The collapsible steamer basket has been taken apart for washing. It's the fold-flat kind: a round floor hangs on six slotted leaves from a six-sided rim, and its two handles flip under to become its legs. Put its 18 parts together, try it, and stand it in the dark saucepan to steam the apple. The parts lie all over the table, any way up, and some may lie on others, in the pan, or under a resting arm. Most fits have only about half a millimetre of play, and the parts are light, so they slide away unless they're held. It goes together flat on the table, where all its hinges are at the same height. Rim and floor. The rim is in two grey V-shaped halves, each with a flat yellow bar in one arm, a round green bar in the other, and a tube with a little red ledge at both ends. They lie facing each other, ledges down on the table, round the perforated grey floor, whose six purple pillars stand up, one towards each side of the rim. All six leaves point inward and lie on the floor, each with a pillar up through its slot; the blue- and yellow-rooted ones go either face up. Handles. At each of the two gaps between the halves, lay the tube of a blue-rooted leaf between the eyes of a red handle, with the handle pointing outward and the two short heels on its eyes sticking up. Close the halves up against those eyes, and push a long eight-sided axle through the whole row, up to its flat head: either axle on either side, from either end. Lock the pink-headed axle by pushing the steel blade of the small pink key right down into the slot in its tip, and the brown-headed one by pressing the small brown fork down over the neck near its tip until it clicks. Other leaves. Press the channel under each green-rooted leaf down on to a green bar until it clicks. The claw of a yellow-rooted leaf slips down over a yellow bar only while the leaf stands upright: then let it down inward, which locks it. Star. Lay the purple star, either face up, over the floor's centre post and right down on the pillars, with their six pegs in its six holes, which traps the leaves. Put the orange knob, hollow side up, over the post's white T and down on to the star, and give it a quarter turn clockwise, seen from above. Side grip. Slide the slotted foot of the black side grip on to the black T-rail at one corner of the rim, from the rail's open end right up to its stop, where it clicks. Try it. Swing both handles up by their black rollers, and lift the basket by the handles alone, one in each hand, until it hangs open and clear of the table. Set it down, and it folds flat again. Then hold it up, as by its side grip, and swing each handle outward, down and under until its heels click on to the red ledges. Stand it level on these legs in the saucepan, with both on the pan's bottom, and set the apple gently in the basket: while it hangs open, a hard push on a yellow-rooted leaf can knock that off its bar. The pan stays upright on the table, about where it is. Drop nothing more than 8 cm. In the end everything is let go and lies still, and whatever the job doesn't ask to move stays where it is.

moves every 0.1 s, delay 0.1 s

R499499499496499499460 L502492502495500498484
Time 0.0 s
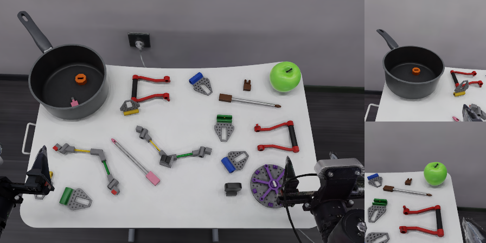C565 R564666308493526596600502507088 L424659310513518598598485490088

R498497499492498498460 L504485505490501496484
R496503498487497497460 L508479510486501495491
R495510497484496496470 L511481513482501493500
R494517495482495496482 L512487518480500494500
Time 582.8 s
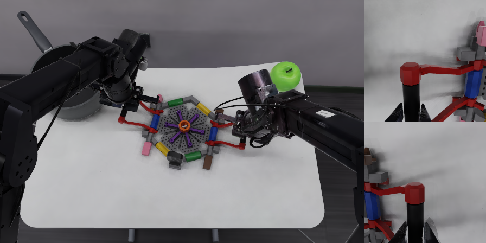C565 R539698334494597524597512478013 L465698351499599512597503478014

R511521496498500493490 L492521504501500506490
R511522495498500493490 L492523503501500506490
R508518496498500495490 L495520502501500505490
R506516496498500495490 L497517501501500504490
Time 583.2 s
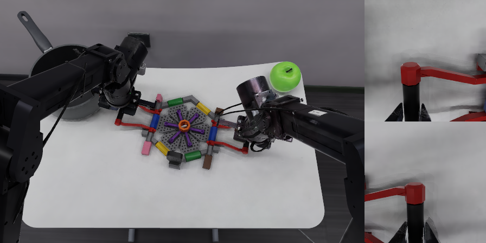C565 R542703333499597523597506478013 L463703352493599513597509478014

R505514496498500496490 L498515501500500503490
R505513496498500496490 L498514501500501503490
R505511497499500496490 L498512500
R505511497499501496490 L499512500500500503490
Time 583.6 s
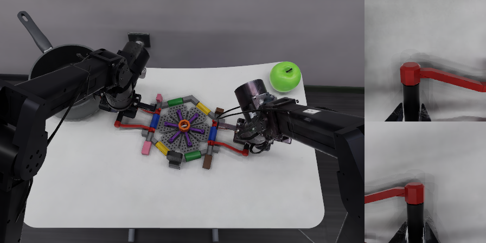C565 R542707333502597522597503478013 L463706352491599514597512478014

R505511497499501496490 L499513500
R505511497498500496490 L499513499
R505508496499500497490 L499509499
R504505496 L499507499
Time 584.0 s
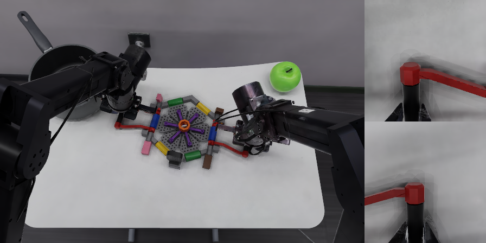C565 R543709333503597522598502478013 L462708352489598514596514478014

R504504496 L499507499
R505504496 L499507499
R505504496 L500507499
R504504497 L500507499
R504504496 L499506499
R504504496 L499506499
R505504497 L500506499
R505504496 L500506499
R504504496 L499506499
R504504496 L499506499
R505504496 L500506499
R505504496 L499506499
R504504496 L499506499
R504504496 L499506499
R505504496 L499506499
R505504497 L499506499
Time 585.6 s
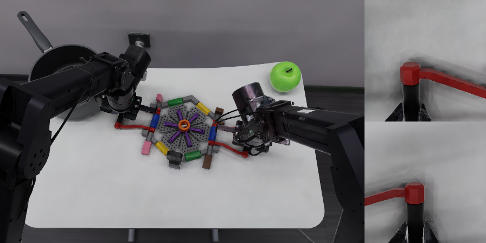C565 R543709333503597523598502478013 L462709352489598514596514478014

R504504496 L500505499
R504504496 L500503499
R504504496 L500502499
R505504496 L500502499
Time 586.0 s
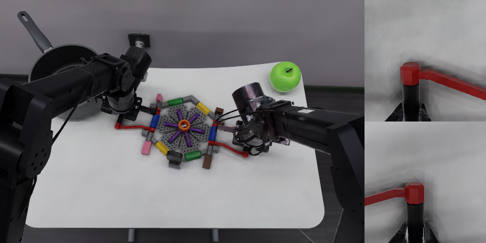C565 R543709333503597522598502478013 L462709352489598514596514477014

R505504496 L499502499
R504504496 L499502499
R504504496 L500502499
R503502498 L500501500
R502500500500500499490 L500500500
R501500500 L500499500
R501501500
hold
R502501499500500499514 L500500499500500500514
R502501499500500499512 L500500499500500500513
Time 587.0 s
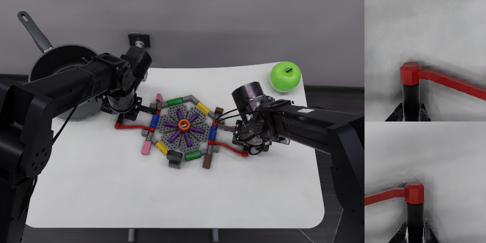C565 R542709334503597523598502478015 L462709352488598514596515477015

R502501499500500499509 L500500500500500500509
R503502497
R503503496
R503503495
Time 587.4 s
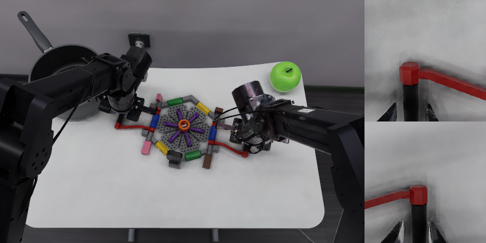C565 R542708335503597524598502478023 L462709352488598514596515477025

R503503495
R503503495
R503503495
R503503495
R503503495
R503503496
R502502497
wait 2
